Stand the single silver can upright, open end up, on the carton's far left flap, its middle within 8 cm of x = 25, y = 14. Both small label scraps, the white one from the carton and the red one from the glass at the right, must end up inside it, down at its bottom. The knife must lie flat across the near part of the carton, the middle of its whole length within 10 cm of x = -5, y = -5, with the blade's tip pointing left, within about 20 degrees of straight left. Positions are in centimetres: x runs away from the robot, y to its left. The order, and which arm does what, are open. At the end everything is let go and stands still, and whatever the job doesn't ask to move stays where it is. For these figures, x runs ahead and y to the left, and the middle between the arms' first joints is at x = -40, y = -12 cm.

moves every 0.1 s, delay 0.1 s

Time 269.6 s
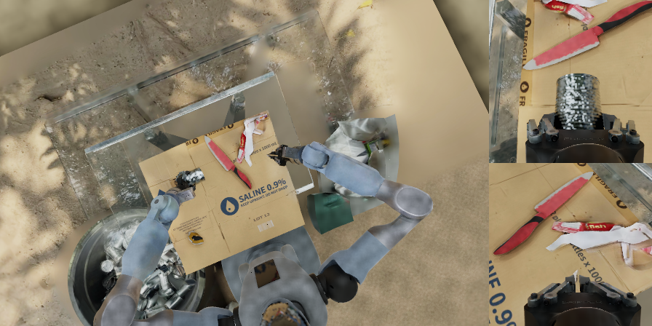C587 R524831280451587508514499599008e632728232 L437823254513592536533531411070e405702156

R491492497e491484504 L511499502502516511490
R493493497 L512499503502516511490
R493494497 L511500503502515511490
R492494496 L511499503502516510490
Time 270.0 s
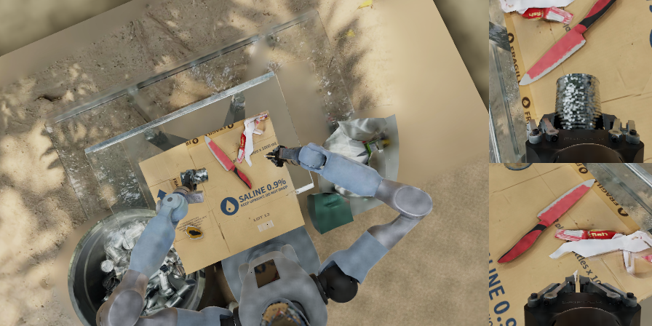C587 R521828279451587508514499599008e630723234 L440823256506593537506537407070e411697161

R491493497e491486503 L511500502502516510490
R491493497e490483504 L510500503502515511490
R493494497 L511501502502516511490
R493494497 L511500502502516511490
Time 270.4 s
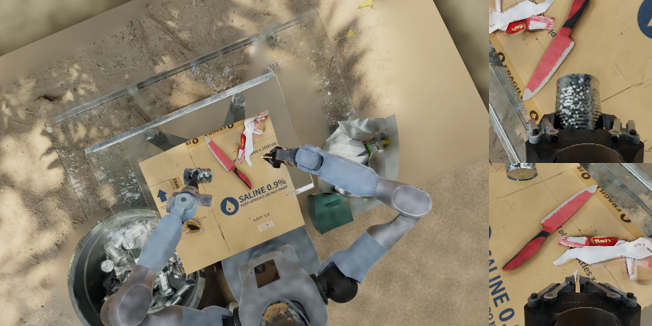C587 R517825277451587508514499599008e627719235 L444822258500592539479538410070e416693166

R492494496 L510501502501515510490
R491492497e490484502 L511500503502516510490
R491492496e488480502 L510500503502516511490
R493494497 L511501501501516511490
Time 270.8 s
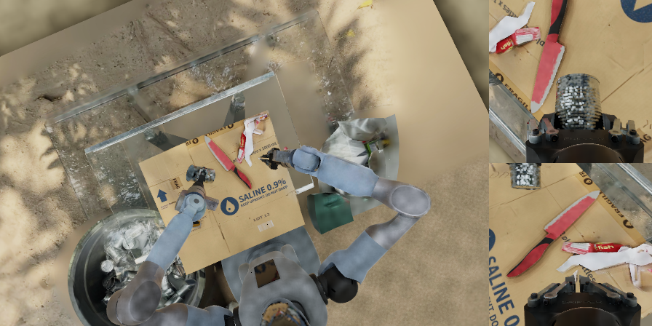C587 R514823276450586508514499599008e624716236 L447822259494590543454536419070e423689171

R493495497 L512501502502516511490
R492494496 L510501502502515510490
R491492497e488483501 L510501501501515510490e508499507
R491492497e486479500 L510501502502516511490e506501507
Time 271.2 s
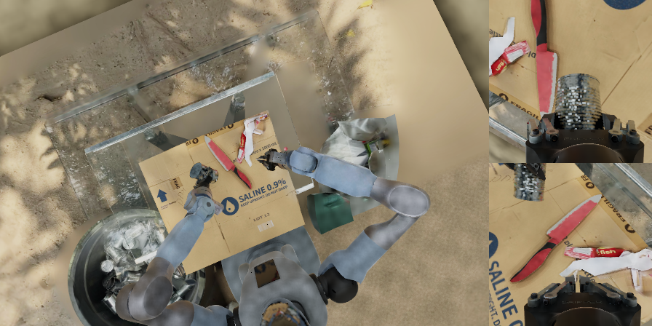C587 R511821274451587507514499599008e621712237 L451822261490588547432528433070e430686175

R494494498 L513502502502516510490
R494495497 L513504500501516510490
R493494496 L510502501501515511490
R491492496e487483499 L509501502502515511490e501504505
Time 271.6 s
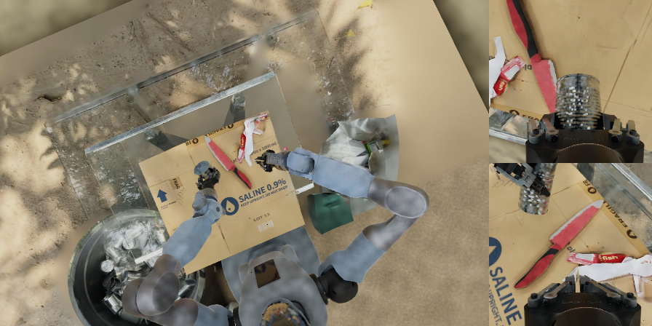C587 R508818273451587508514499599008e617707237 L455822262488584552414518451070e434685178

R491492496500499501494e485480499 L510501502502516511490e495507504
R493494497 L513503500501515509490
R494495497 L514503501501515510490
R492494497 L511502502501515511490e501505506
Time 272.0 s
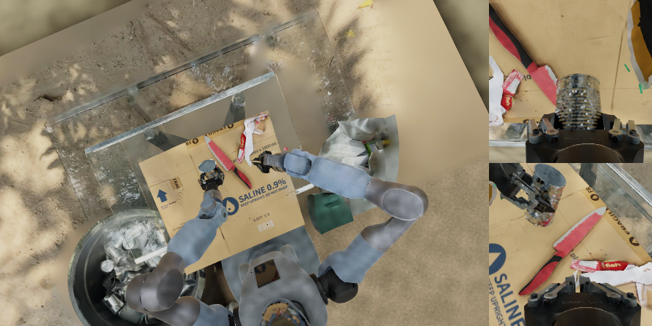C587 R504816271450586507513500599008e613701237 L458822264487580558404504472070e436686181

R491492497e487485498 L510501502502516511490e494508503
R491492496e485482497 L512503500501515509490
R494493497 L512504499501515510490
R494494497 L510503501501515511490e500505505
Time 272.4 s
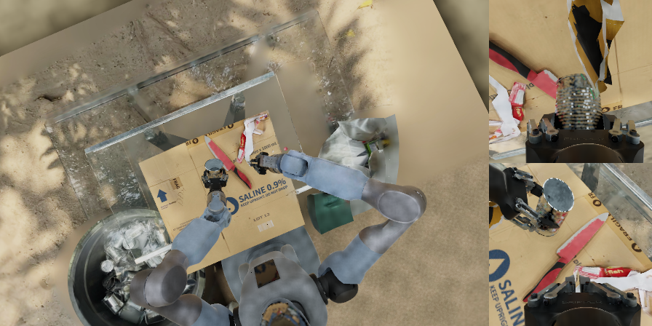C587 R501813270450586507513499599008e609697236 L462821266488576563401489494070e438687183

R492494497 L509502501501515511490e493508503
R491493496e488487497 L511503501501515509490
R491493496e486485496 L512503501501516510490
R494494497 L509503500501515510490e498506504
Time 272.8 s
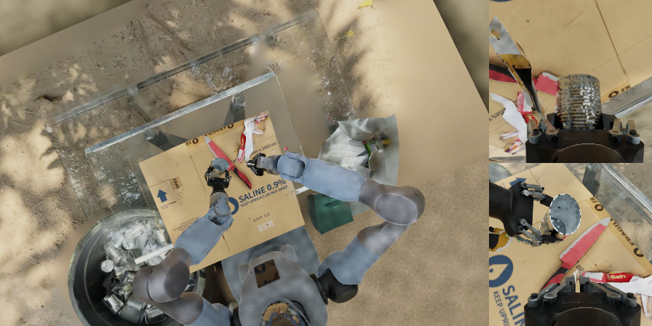C587 R498810269450586507513500599008e606694236 L466821267491572568405473516070e439688185

R497496499 L505502499501509506490e483511499
R496496498 L506503499500507505490
R494495497e490490497 L510503500500510507490
R494495497e489489496 L508502501501510506490e489509500
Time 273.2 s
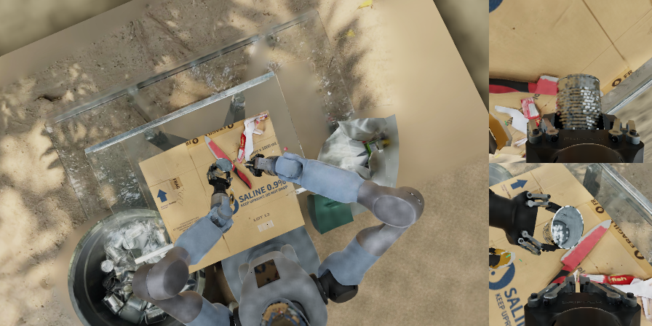C587 R496809268450586507514500599008e603691235 L469821268493570571412462529070e438690186

R496496498 L504501500501509506490e480513497
R496497498 L505503499500508505490
R496497498 L509503499500508505490
R496496499 L506503499500507505490e488511499
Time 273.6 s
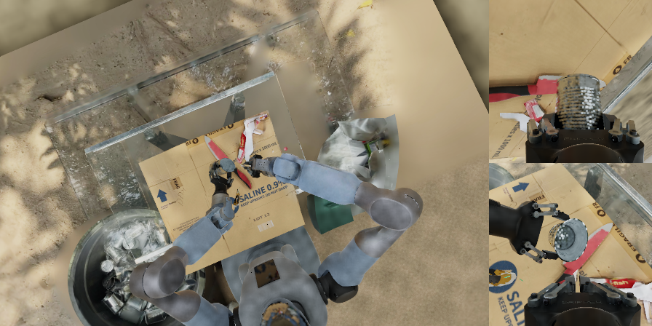C587 R494807267450586507513500599008e600688234 L471821269496568573421454540070e435693186

R496496499e492491496 L504502500500507505490e481513496
R495496499e490490496 L506502500501506503490
R497497499 L507501501501507504490
R497497499 L506502500500507505490e492508499
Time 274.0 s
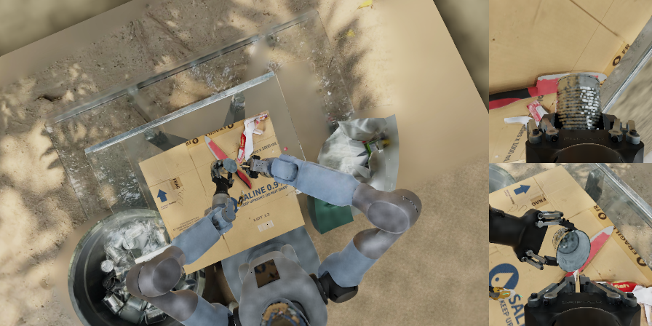C587 R492806266450586507513499599008e598686233 L472821270499567574429448546070e432695185

R497497499 L503502499500505504490e486511497
R496497499 L504502500501505502490
R496496499 L506502500500507504490
R496496499e493493496 L505503500500507505490
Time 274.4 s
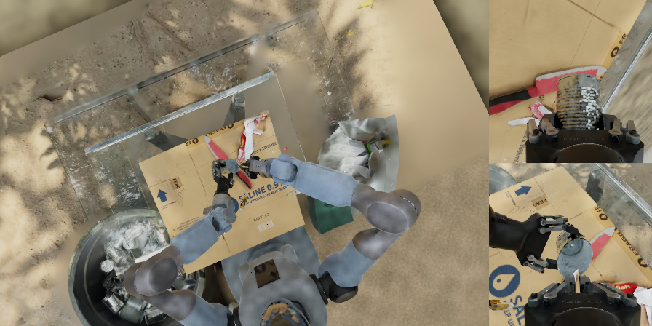C587 R491805265450586507513500599008e597685233 L474821270501566575436443552070e429697185

R495496499e492492496 L504500502501507505490e491508498
R497498500 L502500501501505504490e486511496
L502502500
L503502499
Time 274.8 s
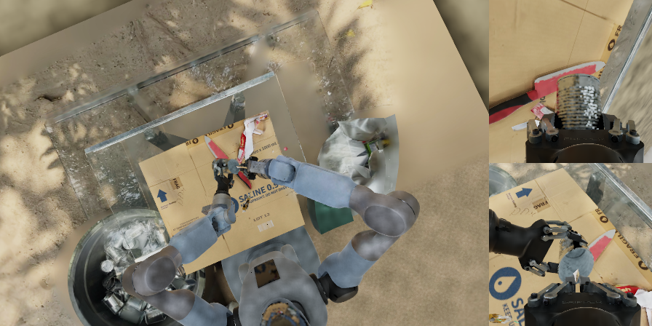C587 R490804265450586507513499599008e595684232 L475821271503566575444438556070e428699185

hold
hold
R497503500500499501494
R494507501500498502494
R493510500500497501494
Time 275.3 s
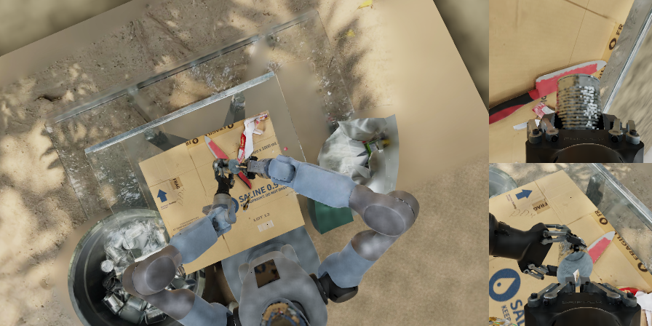C587 R489804266449586507512499599008e594684233 L475822270503566575445439556070e427699185

R493510500
R492510500
R492511501500499501494
R492510501
